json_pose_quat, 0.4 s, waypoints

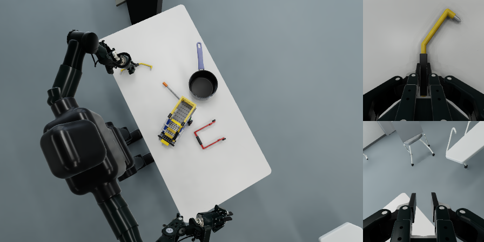R 399 -558 251, 83 -37 -42, -54 -75 -40, 24. L 329 425 17, 35 5 -94, -13 -99 -10, 13. Camera 320 -207 1512, 7 13 -99, 88 -47 0
{"right": {"position": [0.399, -0.558, 0.251], "rotation": [0.008, -0.763, 0.357, -0.539], "gripper": 0.024}, "left": {"position": [0.329, 0.425, 0.017], "rotation": [0.040, -0.981, 0.076, -0.174], "gripper": 0.013}}

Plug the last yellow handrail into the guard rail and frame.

{"right": {"position": [0.417, -0.425, 0.256], "rotation": [0.025, -0.846, 0.211, -0.489]}, "left": {"position": [0.322, 0.428, 0.070], "rotation": [0.067, -0.973, 0.129, -0.179], "gripper": 0.000}}
